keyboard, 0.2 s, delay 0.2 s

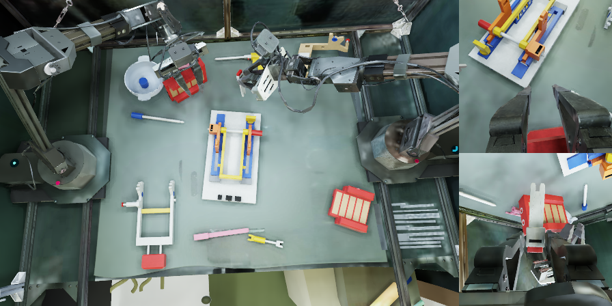R 31 721 407, -76 59 29, -47 -17 -87, 24. L -101 745 376, 36 69 -63, -87 1 -49, 25. Camera 861, -1 97 26, 100 1 0

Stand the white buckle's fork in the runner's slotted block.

R> a15 r3 s18 i3 q4 j3 x24
